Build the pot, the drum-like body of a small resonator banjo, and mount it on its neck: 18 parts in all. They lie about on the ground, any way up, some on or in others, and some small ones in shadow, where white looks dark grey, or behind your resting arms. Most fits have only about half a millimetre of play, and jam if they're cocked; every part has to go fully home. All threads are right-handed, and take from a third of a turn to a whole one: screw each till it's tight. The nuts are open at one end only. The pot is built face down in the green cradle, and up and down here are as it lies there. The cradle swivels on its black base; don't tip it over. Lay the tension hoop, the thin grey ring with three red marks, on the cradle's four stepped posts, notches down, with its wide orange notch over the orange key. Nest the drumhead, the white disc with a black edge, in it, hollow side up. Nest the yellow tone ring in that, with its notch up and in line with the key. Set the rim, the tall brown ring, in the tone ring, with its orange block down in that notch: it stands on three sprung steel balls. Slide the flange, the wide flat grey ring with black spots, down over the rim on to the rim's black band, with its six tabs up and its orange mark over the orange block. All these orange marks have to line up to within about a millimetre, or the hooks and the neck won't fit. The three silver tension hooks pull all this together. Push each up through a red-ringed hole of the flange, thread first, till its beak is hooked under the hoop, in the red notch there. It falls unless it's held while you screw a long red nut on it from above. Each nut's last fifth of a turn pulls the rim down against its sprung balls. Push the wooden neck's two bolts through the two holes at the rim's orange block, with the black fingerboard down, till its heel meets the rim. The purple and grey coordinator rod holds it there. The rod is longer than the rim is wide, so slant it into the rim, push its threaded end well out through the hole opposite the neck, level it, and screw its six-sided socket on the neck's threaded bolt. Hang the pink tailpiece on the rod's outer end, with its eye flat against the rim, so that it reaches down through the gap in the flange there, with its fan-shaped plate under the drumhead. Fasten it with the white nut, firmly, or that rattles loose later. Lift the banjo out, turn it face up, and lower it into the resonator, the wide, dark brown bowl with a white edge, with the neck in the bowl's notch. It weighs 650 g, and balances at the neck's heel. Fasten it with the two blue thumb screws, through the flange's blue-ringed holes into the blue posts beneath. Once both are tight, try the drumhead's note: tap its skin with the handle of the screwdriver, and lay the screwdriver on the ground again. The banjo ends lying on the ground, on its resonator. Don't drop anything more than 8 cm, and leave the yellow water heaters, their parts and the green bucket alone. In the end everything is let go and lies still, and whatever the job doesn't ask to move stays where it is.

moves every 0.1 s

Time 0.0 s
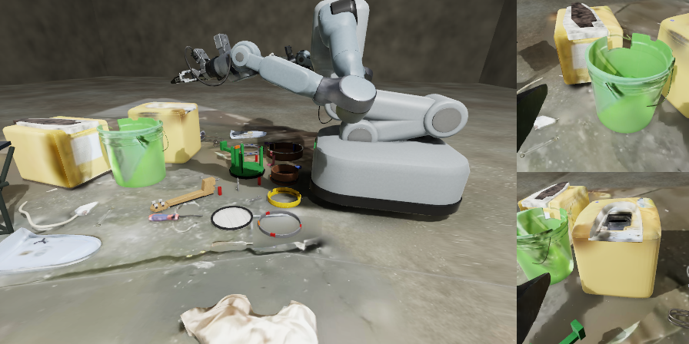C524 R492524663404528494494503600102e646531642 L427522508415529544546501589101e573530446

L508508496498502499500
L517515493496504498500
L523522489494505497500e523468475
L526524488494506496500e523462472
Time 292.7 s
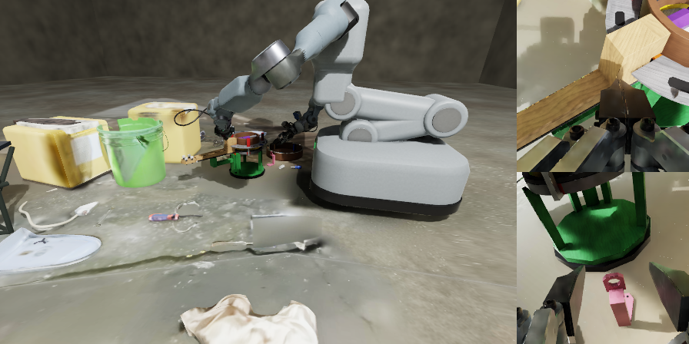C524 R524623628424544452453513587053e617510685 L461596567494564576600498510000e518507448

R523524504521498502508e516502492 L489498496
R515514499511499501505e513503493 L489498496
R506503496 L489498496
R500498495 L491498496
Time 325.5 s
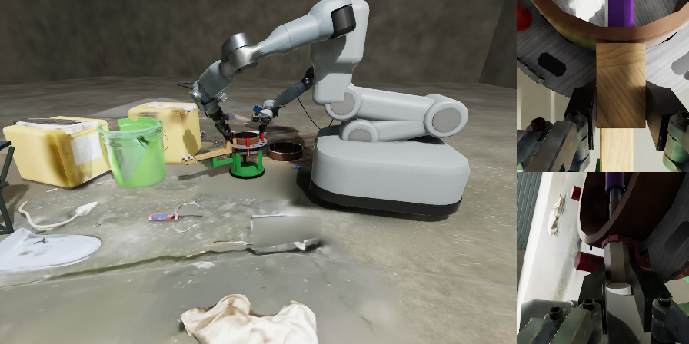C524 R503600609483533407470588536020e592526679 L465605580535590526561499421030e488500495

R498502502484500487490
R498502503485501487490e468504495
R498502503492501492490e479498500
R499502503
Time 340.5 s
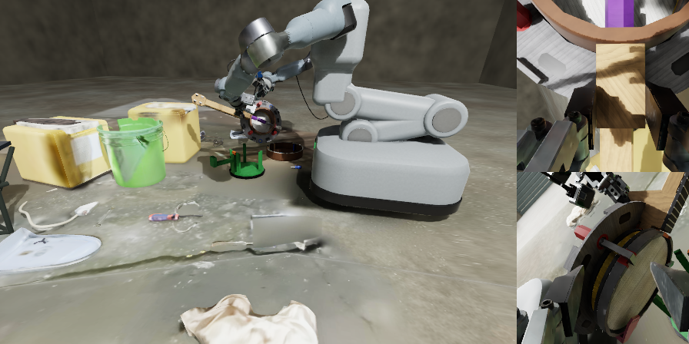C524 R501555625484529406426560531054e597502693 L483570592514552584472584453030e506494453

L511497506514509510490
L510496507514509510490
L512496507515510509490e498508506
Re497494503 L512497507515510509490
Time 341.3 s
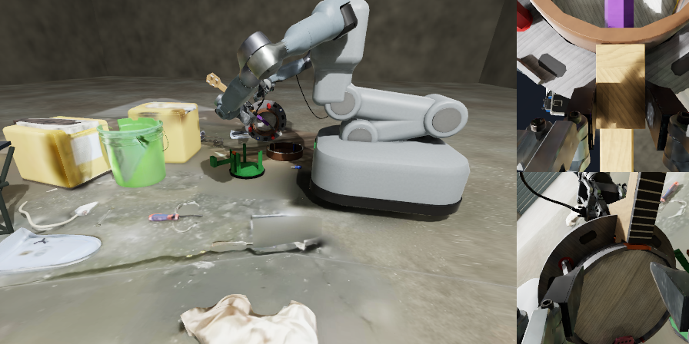C524 R501555625484529406426560531054e597500694 L492566598529520594437577503030e505502458

L507500504508506506490
L506500503507505505490
L508498503509506506490
L510498504509507506490
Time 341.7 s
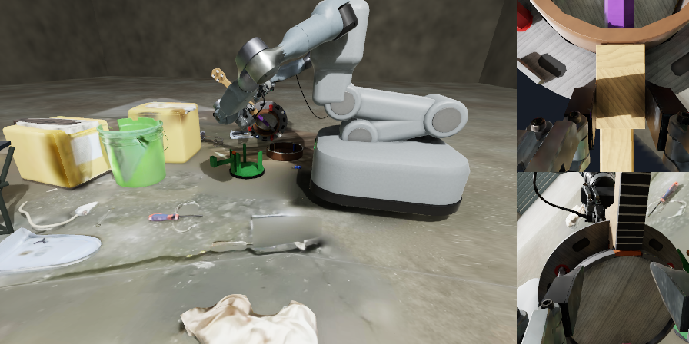C524 R501555625484529406426560531054e596500694 L494565599535513593431570517030e504505463

Re497495502 L509498504509507507490
Re497494502 L508497504509506507490
L508497504509506506490
L506498502506504504490
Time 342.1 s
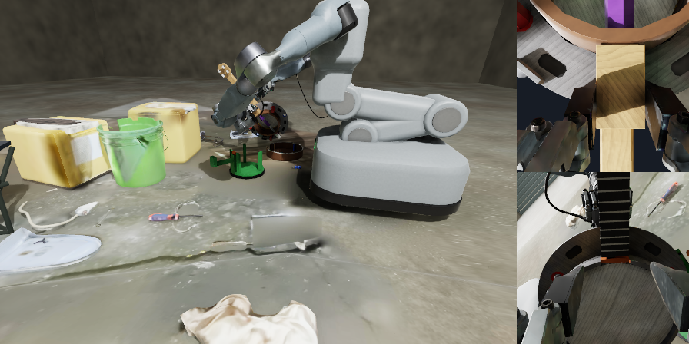C524 R501555625484529406426560531054e596498695 L497564600542506591426561530030e502508467

L503500501503502501490
L502500500
L503499501
L503498501
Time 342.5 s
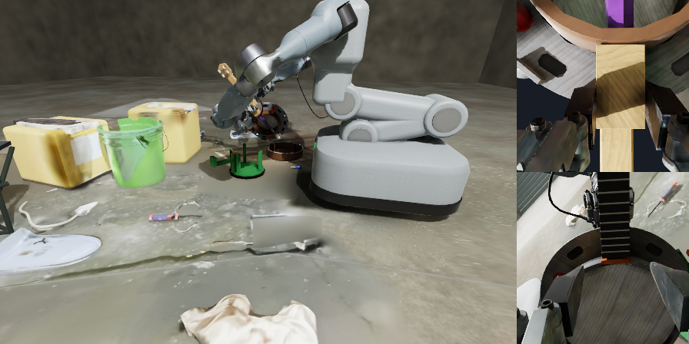C524 R501556625484529406426560531054e596498695 L496565600542505591426560531030e502509468

L503498501
L503498501
L503498501
L503499500
hold
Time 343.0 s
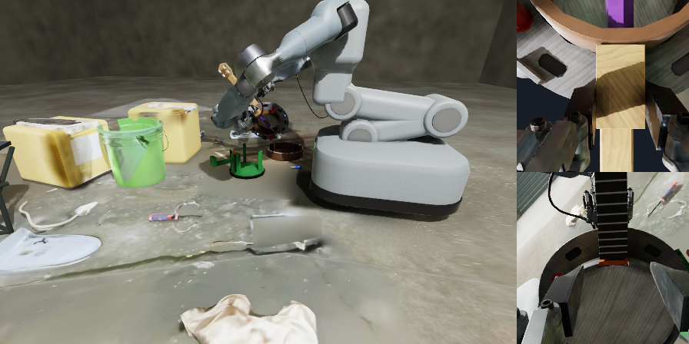C524 R501556625484529406426560531054e596498695 L497565601543505590426560532030e502509468

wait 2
R498504489
R496507477
R498508469500499499500
R499507472
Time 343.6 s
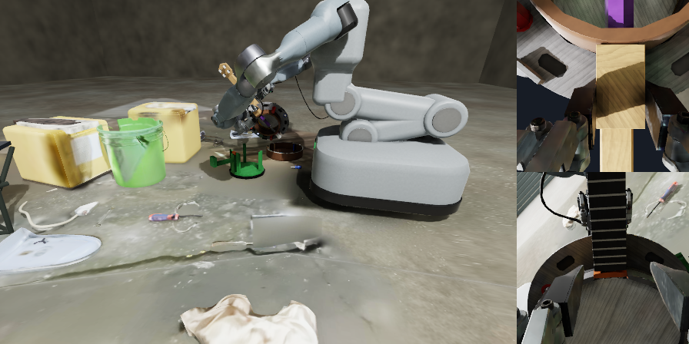C524 R499558618483530406426560532054e595501694 L497564601543504590426560532030e502509468

R499506478
R500505482
R500505485
R500504488
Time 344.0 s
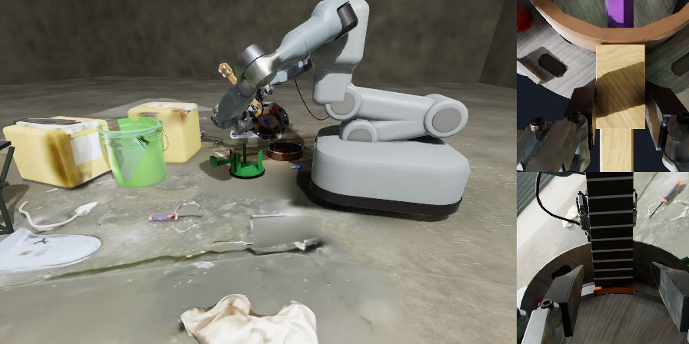C524 R498559612483530406426560532054e594503693 L497564601543504590426560532030e502509468

R501504490
R501503491
R501503491
R501503491
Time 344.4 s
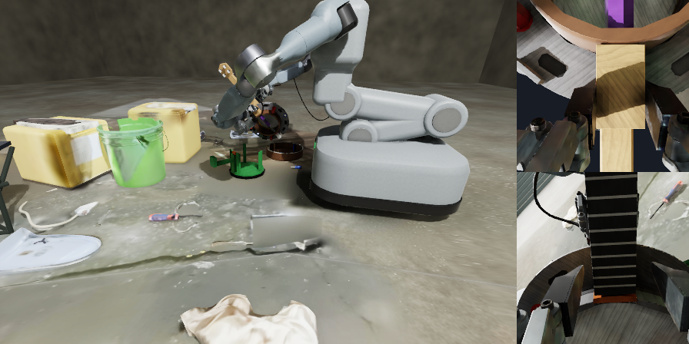C524 R497560609483530406426560532054e593505692 L497564601543504590426560532030e502509468

R501504491
R501503493
R501502496500499500460
R501501498500499500460
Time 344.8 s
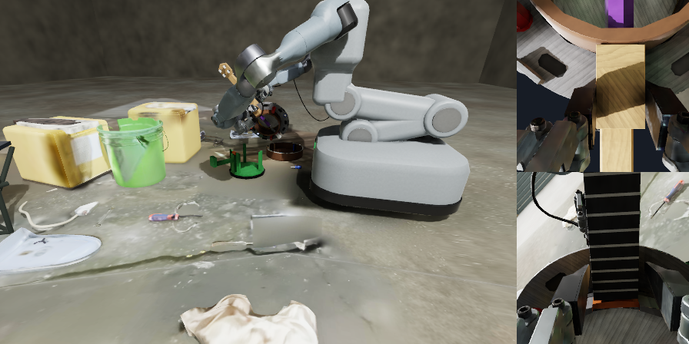C524 R498561607484530406426560532038e592506692 L497565601543505590426560532030e502509468

R501501498500499500460
R500501499501500500470
R500501499501500500470
R500501500500500500470
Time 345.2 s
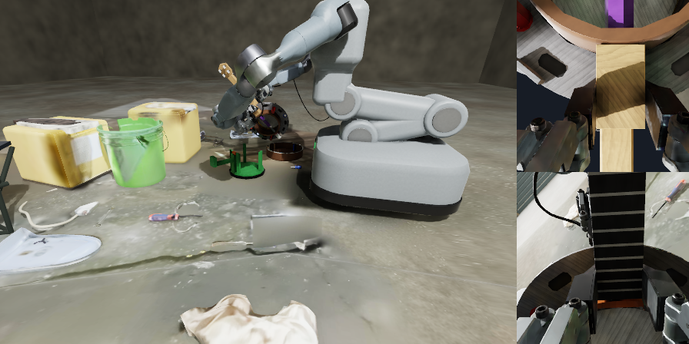C524 R498561606484530406426560531031e592506692 L497565600543505590426560532030e502509468

hold
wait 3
L500499501500500500525
L500499501500500500525
L500500500500500500521
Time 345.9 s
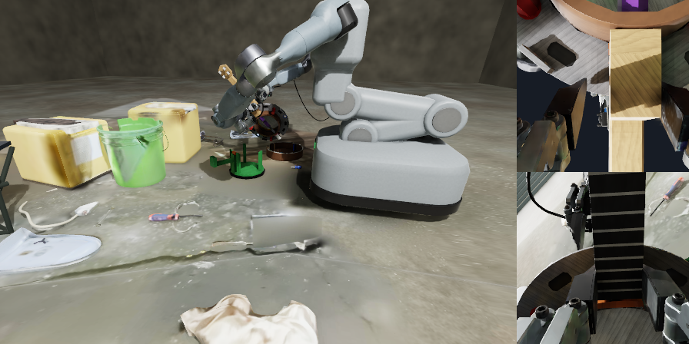C524 R498563607484531406426560532031e592506692 L498563601543503590427560533050e502509468

R500496498 L498505498498499501506
R500496498 L498507498
R500496498 L498507497
R500496498 L498508497
